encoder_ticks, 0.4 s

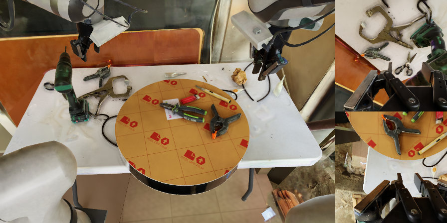R joints 15 -22 -4 -138 -3 117 82, 426 -226 282, 1 -2 -100, 93 37 1, 31. L joints 36 -8 -36 -132 18 134 -75, 535 348 245, 16 29 -94, -89 46 -1, 61. Camera -116 -4 694, 66 7 -75, 10 -100 -1
2219,1803,2005,479,2009,3383,2977,31,2453,1961,1641,546,2252,3572,1200,61

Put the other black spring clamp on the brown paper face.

2211,1760,1923,520,1986,3295,2722,30,2457,2153,1641,692,2359,3502,983,54
